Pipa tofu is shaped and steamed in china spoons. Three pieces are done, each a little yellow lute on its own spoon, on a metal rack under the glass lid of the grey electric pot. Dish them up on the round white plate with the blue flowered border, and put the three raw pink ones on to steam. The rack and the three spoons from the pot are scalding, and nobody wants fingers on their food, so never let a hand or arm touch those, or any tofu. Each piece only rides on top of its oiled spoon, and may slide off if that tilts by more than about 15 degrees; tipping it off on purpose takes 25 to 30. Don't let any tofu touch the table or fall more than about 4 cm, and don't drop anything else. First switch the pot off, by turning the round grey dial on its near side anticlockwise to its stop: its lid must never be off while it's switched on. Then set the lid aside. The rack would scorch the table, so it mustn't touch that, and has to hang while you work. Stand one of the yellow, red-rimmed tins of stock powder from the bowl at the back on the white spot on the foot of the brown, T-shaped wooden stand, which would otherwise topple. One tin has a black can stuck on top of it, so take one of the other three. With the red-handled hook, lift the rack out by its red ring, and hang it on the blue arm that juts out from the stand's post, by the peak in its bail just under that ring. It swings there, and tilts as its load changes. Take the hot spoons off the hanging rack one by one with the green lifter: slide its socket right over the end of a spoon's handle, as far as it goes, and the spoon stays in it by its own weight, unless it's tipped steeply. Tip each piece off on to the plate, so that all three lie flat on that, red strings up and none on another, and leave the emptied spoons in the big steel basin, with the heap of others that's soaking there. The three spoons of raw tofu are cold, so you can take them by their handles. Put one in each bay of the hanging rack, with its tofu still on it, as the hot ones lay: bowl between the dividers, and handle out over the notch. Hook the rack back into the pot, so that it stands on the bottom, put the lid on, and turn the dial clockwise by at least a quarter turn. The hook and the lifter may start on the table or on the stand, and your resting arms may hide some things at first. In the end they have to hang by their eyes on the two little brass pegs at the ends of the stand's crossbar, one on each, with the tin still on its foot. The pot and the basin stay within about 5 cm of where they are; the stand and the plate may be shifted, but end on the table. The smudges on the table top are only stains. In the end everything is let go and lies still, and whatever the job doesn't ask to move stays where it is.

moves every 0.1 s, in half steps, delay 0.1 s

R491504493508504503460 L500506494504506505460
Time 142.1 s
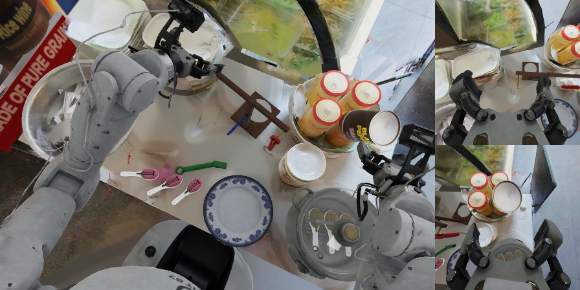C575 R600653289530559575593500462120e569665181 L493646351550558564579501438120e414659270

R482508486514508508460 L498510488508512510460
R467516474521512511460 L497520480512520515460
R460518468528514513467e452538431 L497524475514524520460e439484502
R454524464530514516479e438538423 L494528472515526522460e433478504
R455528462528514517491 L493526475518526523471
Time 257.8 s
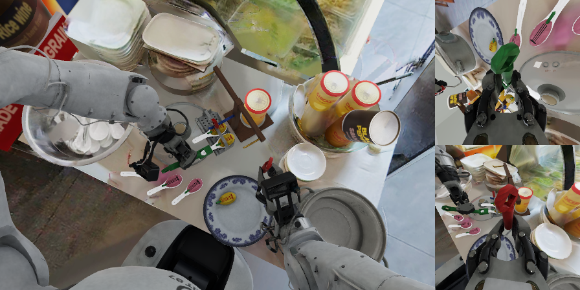C575 R530668283467530590594500534016e567572215 L480695290541580457432559544016e415580293

L497498499498500494490
L497496497497500493490
L486492492
L473490487
L467486481
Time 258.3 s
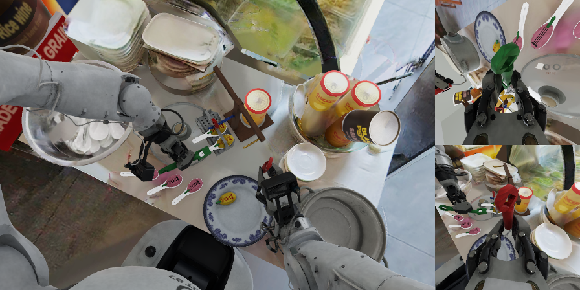C575 R530668283467530590594500534016e567572215 L478694289544577455435562543016e411580293

L462486478
L450490470
L441494465
L464496478e457498484
L465494477e457498482
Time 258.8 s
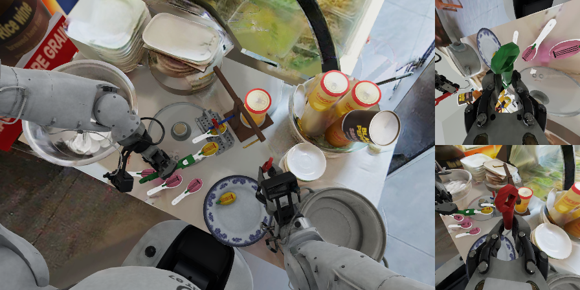C575 R530668283467530590594500534016e567572215 L467692282544578455435562543016e401577289

L453494467
L464496473
L507500469498498501490
L537506456499498503490
L534506455
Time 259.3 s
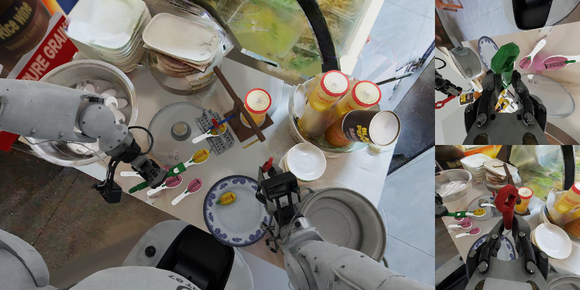C575 R530668283467530590594500534016e567572215 L464692273545578456434562542016e395576286

L536508454497500503490
L544510453497498503490
L538506455497500503490
L538508455497498503490
L545510450497498503490
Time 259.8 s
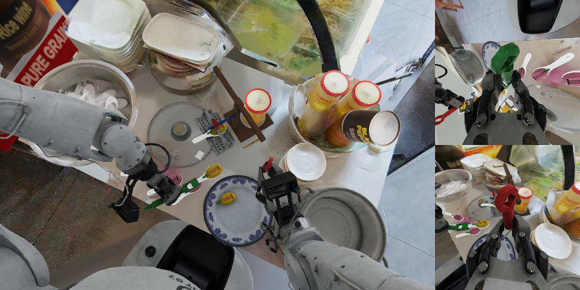C575 R530668283467530590594500534016e567572215 L474694263544578455431561539016e404578290

L538508453
L538508455497500503490
L546510452
L538508455497500503490
L538508453
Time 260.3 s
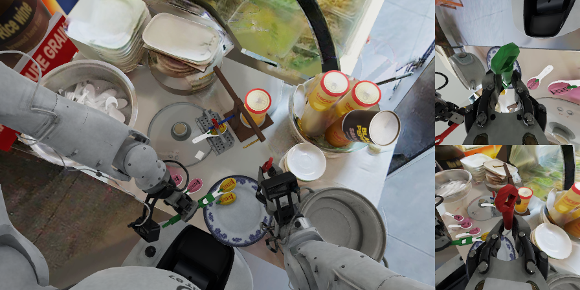C575 R530668283467530590594500534016e567572215 L484696252542578454429560537016e414581294

L544512453497500503490
L537510456
L532512466499500503490e529528508
L528512472e524528506
L527510475498498501490
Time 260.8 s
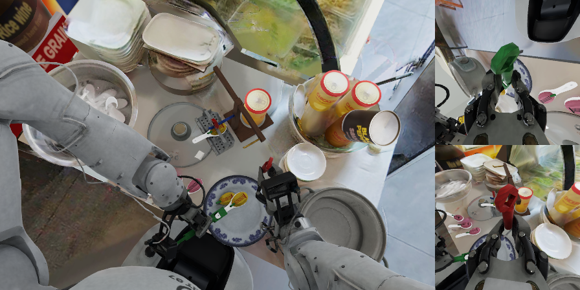C575 R530668283467530590594500534016e567572215 L493698243541579454427558535016e423586296

L520510479
L514508486
L511506489498500501490
L510508492
L510508492
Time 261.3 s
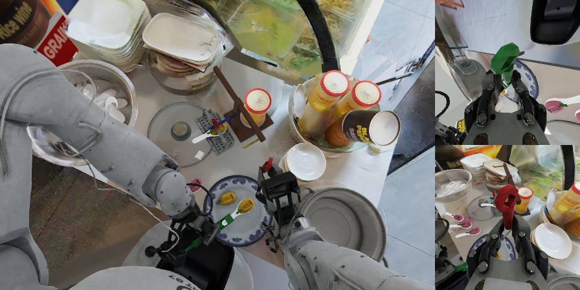C575 R530668283467530590594500534016e567572215 L497700239541578453427559534016e428590296

L510508492501498502490
L510506492
L508506493
L505504496
hold
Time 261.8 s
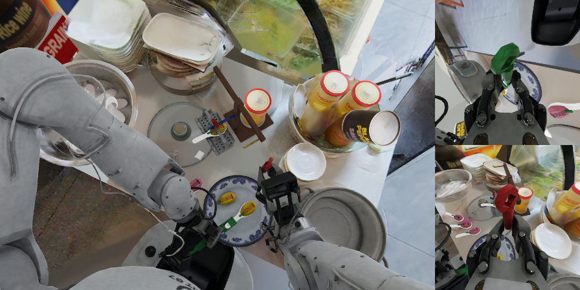C575 R530668283467530590594500534016e567572215 L499701237540579453426558533016e431592296

hold
hold
L499496503496502506490
L497490503491502510490
L501484508491504510490
L501484508492504512490
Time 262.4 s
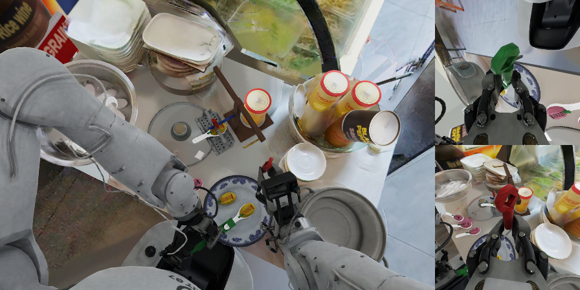C575 R530668283467530590594500534016e567572215 L498700237534578448423555532016e432591296

L504484509494504511490
L503486507493504509490
L503486507493502509490
L503486507493502509490
L505486507495502508490
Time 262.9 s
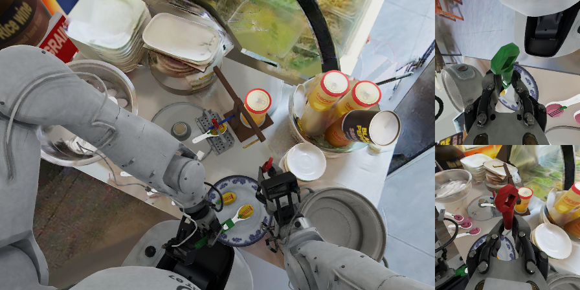C575 R530668283467530590594500534016e567572215 L498697238526577441419550530016e434588295

L505486509495500508490
L505486507495500508490
L507486506495500508490
L504488505495500508490
L501490504496500506490
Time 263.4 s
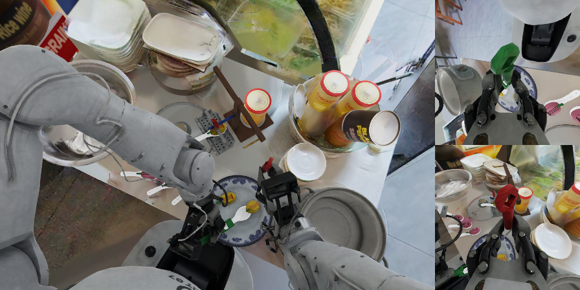C575 R530668283467530590594500534016e567572215 L499693239519575436414544527016e435587295

L492494497
L485498489
L480500486
L480500486
L478498487
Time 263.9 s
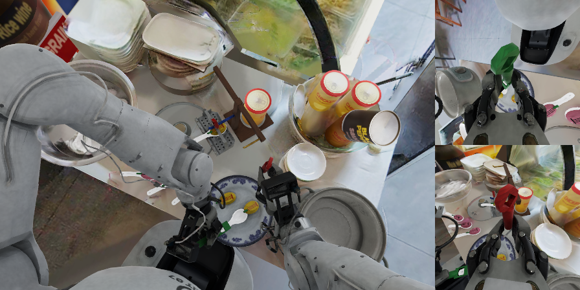C575 R530668283467530590594500534016e567572215 L496693236518575436414543527016e434586295

L478496487
L486496491
L483488489503500497490
L477480485504500494490
L482484488e470492501
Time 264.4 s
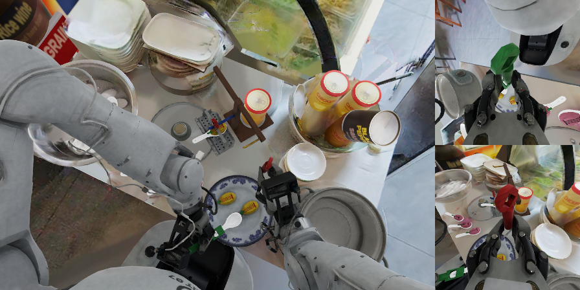C575 R530668283467530590594500534016e567572215 L491691233519575437414544527016e431585295

L494494496e484502502
hold
hold
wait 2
L482490515502494499490
L468480527502490499490
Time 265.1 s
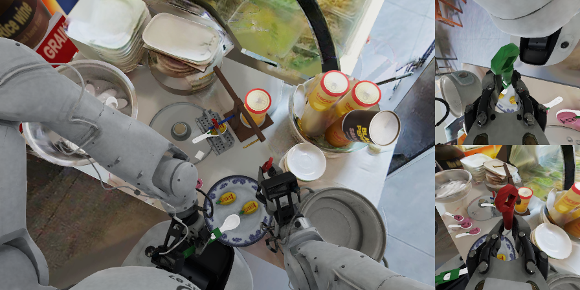C575 R530668283467530590594500534016e567572215 L489689232520575437415545527016e426584295

L456474541500486500490
L451474547500484500490
L455476545500484500490
L455478543500484500490
L451478547502484499490
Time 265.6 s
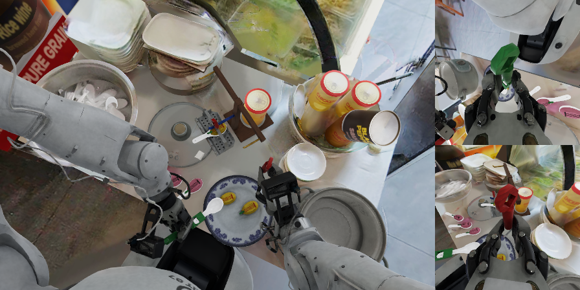C575 R530668283467530590594500534016e567572215 L478684242527575440412545517016e408579291

L450476549502484499490
L470484533500488500490e434502472
L471484535500488500490e434508468
L458480542500486500490
L453478550502482499490
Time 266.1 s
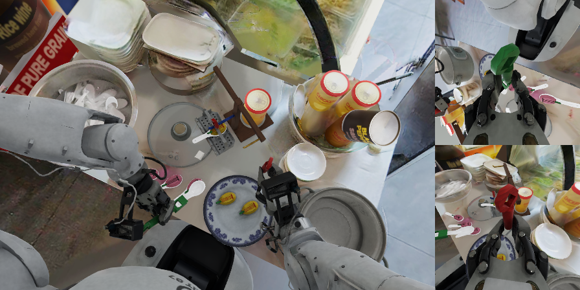C575 R530668283467530590594500534016e567572215 L467679252534576444411544507016e388578283

L472484534502488499490
L472484534501488497490
L459480544502486499490
L454478554501480497490
L472484539501488497490
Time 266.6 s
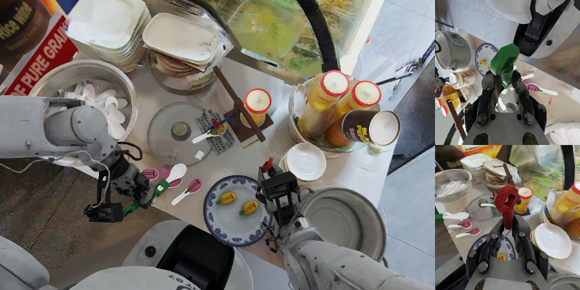C575 R530668283467530590594500534016e567572215 L455675263541576449411544494016e372579271

L472484539502488499490
L459480544502486499490
L448480554503482501490
L465486537503488501490
L465488537503488501490
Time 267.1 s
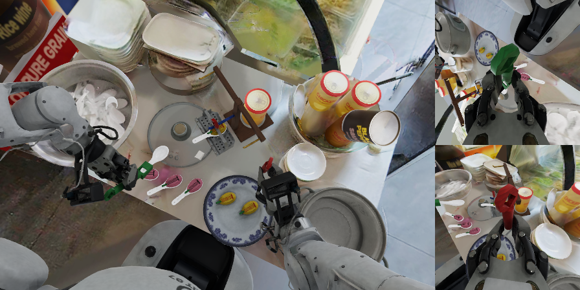C575 R530668283467530590594500534016e567572215 L446671273547576455412545485016e370571263

L456482543500486500490
L446480555501484502490e517458483
L465488537502488499490e515470490
L461494537503488501490
L452490542500484500490
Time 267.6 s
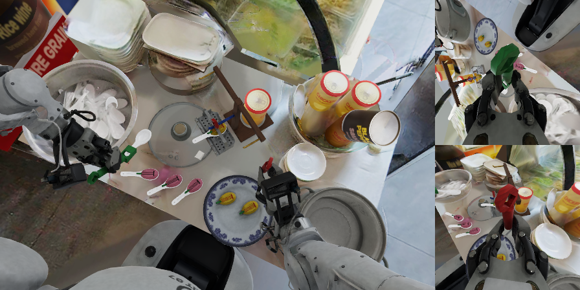C575 R530668283467530590594500534016e567572215 L437667282552576460414545475016e373564260

L445488553501482502490
L464492535501488502490
L465500537502490499490e508494503
L455504545502486499490e507498508
L440510551501482502490
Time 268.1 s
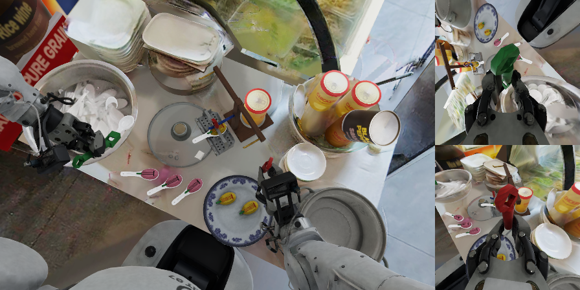C575 R530668283467530590594500534016e567572215 L426666293556576468418545465016e373564259

L461506532500488500490
L465516531500490500490
L459526539500488500490
L451534547500484500490
L468522529500490500490e500516517
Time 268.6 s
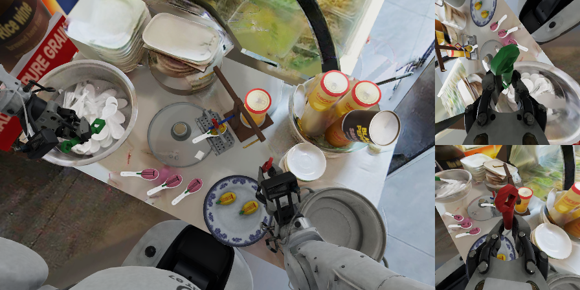C575 R530668283467530590594500534016e567572215 L416670302559576474422545457016e372567262

L468524527500490500490e503516518
L459532537501488502490
L453538544500484500490
L470524529500490500490
L468526529500490500490
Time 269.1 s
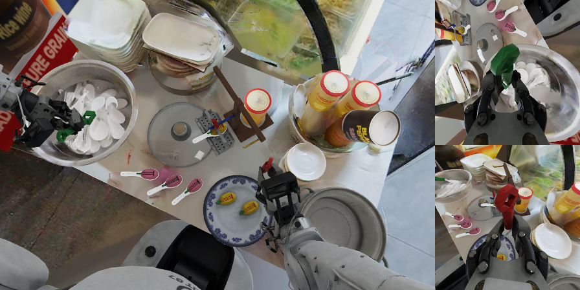C575 R530668283467530590594500534016e567572215 L407677311561576480427545449016e370575265

L461532539502488499490
L462532534500488500490
L476532520502492499490
L483538513504494500490e497526508
L491538499e500518506
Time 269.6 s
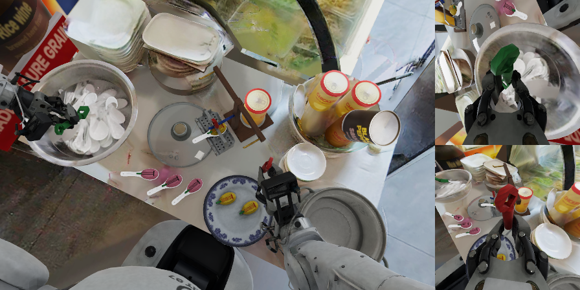C575 R530668283467530590594500534016e567572215 L399686318563576487432546443016e366585267

L495534491503500501490
L500530489
L502528489502500499490
L504514477
L503502464
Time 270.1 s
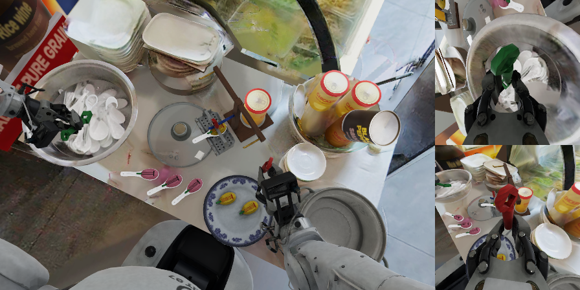C575 R530668283467530590594500534016e567572215 L399694315563577489432547444016e366587267

L502494461
L502492461
L500480461503500501490
L501470463
L501462470504500500490
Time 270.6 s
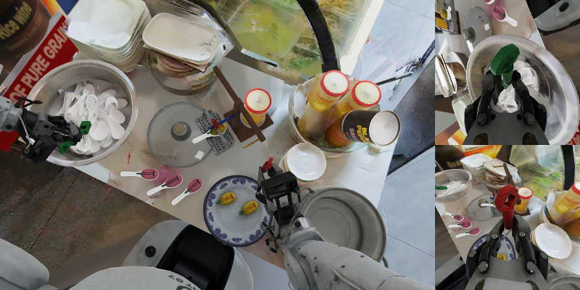C575 R530668283467530590594500534016e567572215 L400690305563577490432548444016e370577267

L501458476506500500490e531442497
L499474487e524464501
L497494493
hold
hold
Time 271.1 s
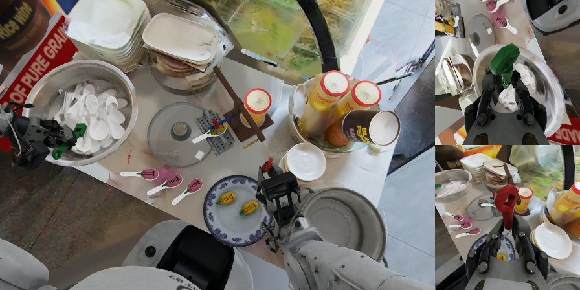C575 R530668283467530590594500534016e567572215 L400685302563577492432549446016e374569267

hold
L515496499502508499490
L533492496504516499490
L555488494509526496490
L568486493511532496490
L547490495507520497490
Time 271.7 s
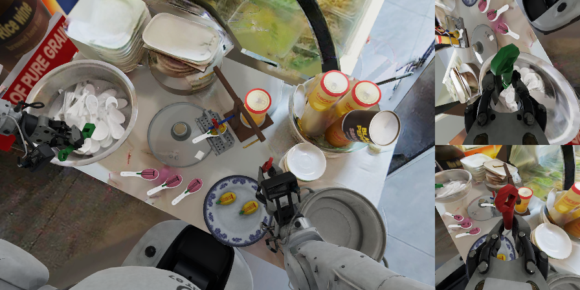C575 R530668283467530590594500534016e567572215 L408684301562577486426552458016e375568267

L548490497507520497490e518490512
L561490491507528497490e523490515
L549492494506522498490
L548494492507522497490
L561496491509530496490
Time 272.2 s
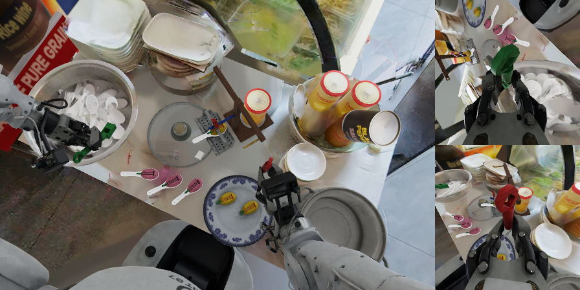C575 R530668283467530590594500534016e567572215 L421682299560577478420556479016e379567270

L551494493506522498490
L551504493506522498490
L561514491507530497490
L553510493505522496490e521512526
L550514491504520499490e527512530
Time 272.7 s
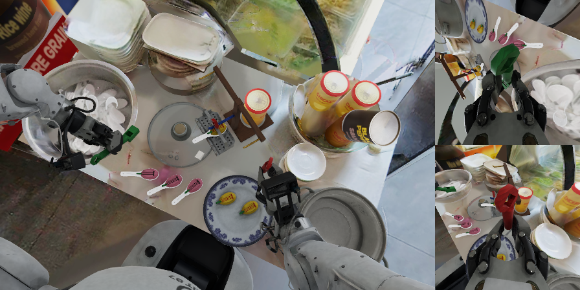C575 R530668283467530590594500534016e567572215 L436683297556577470419559501016e382569275

L558522490504528500490
L551518493504524499490
L551520493504524499490
L557524493506528498490
L551520493506524498490
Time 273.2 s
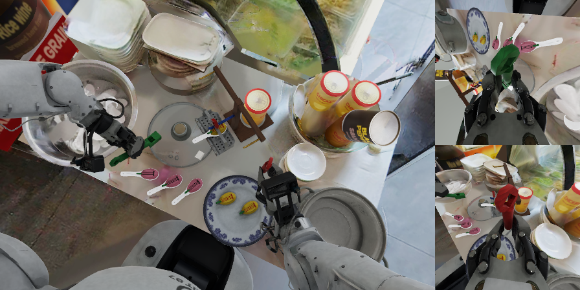C575 R530668283467530590594500534016e567572215 L449688296549578461422559522016e390573282

L540520493504518499490
L536518495502518499490
L533514496502516499490
L527510498504512499490
L521508498502510499490
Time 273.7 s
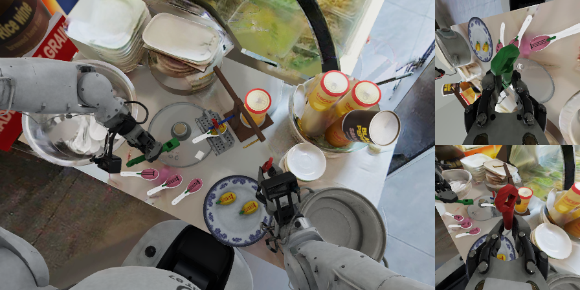C575 R530668283467530590594500534016e567572215 L458692294544579457427559534016e399576288

L516508498502508499490
L515506499502508499490
L515506499502508499490
L515506501502506499490
L513506499502506499490
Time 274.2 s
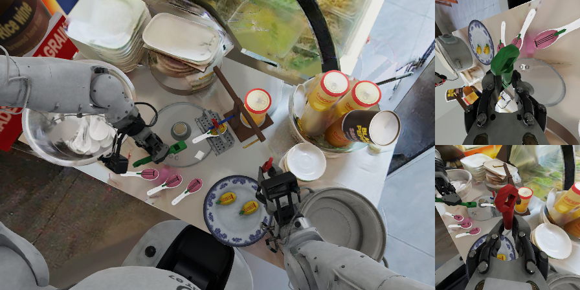C575 R530668283467530590594500534016e567572215 L462693293541579455430559540016e404578290

L509504501
L505500502
hold
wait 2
L511500506
L519500510
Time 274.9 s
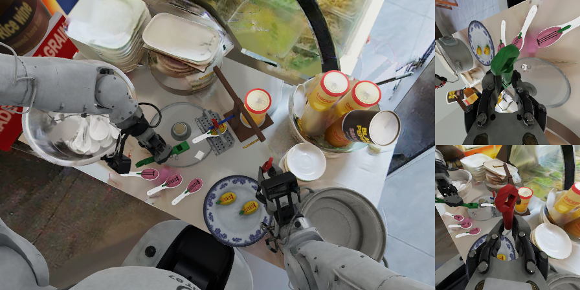C575 R530668283467530590594500534016e567572215 L464694294541579455431559541016e406578291

L520502512
L518504512
L520504512
L520504512499502503490
L520506514
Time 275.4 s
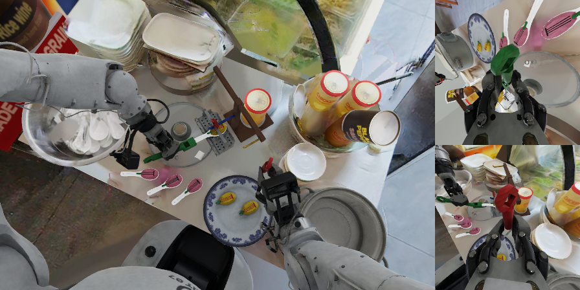C575 R530668283467530590594500534016e567572215 L469694297540579454431559541016e410580293

L521506515
L520506514
L520506514
L514504509
L508502503499500498490
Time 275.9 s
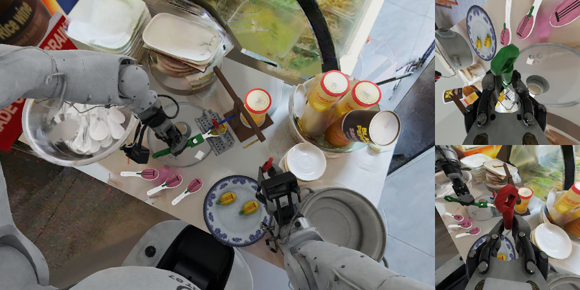C575 R530668283467530590594500534016e567572215 L474695300540579454431559542016e414582294

L503500501500500496490
L497498499502500495490
L497498499503498492490
L497496499502498493490
L490492495502500495490
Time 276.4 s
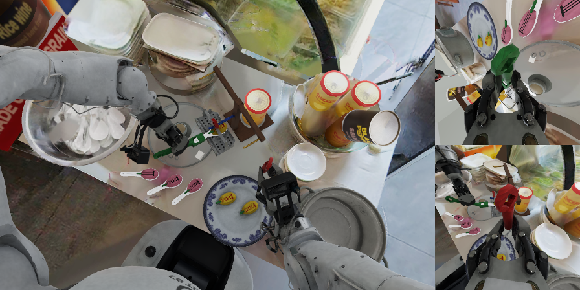C575 R530668283467530590594500534016e567572215 L474695300544578455433562542016e412582294

L484490491502500495490
L475488486
L469486482
L458488475
L450490470
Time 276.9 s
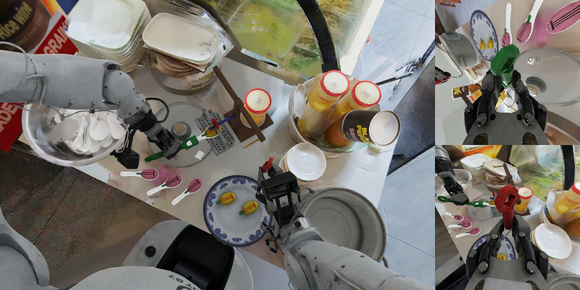C575 R530668283467530590594500534016e567572215 L469693296545578456435562543016e406580292

L443492464
L441492465e435492471
L464494478e454498481
L482498470500504500490
L484502453501512502490
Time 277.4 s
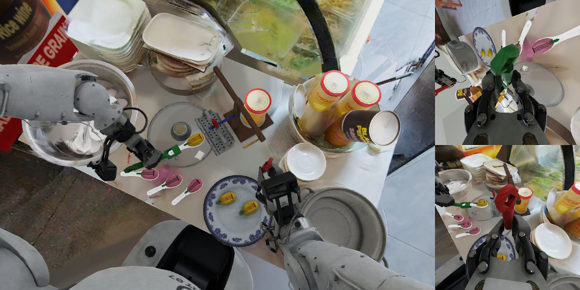C575 R530668283467530590594500534016e567572215 L456692288545578456435562544016e396577287

L505508440497518503490
L530510439497524503490
L528508455499520503490
L527510453500518504490
L532514445500522506490
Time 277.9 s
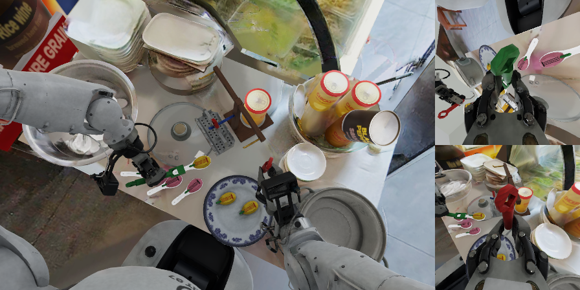C575 R530668283467530590594500534016e567572215 L460694275534579449441561554016e403576289

L527510453497520503490
L525512454497520503490
L533514447498522505490
L527510453499518503490
L527510453499520503490
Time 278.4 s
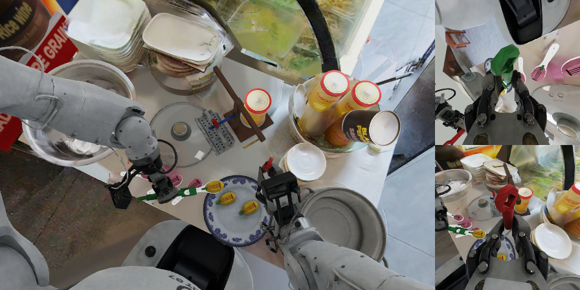C575 R530668283467530590594500534016e567572215 L468696263522579442450560563016e416578293

L528514451500522504490
L528510455499518503490
L523510465499514503490
L520512469500514504490
L517510472499512503490
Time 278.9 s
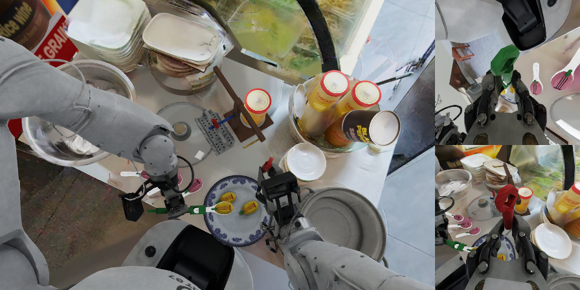C575 R530668283467530590594500534016e567572215 L474699253510579440459558570016e428580294

L513508478499510503490
L509506486499508503490
L508504488
L506504489500504500490
L506506489500506500490
